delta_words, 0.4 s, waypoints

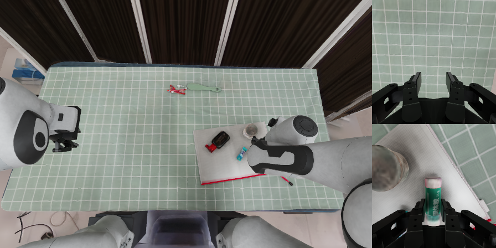R 341 843 180, -1 100 0, 88 1 -47, 24. L -364 664 182, 0 100 0, 3 0 -100, 41. Camera 878, 2 94 33, 100 -2 0

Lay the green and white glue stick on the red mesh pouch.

R down 4 away 1 tipaway 0 open 26 L right 0 tipaway 0 open 1
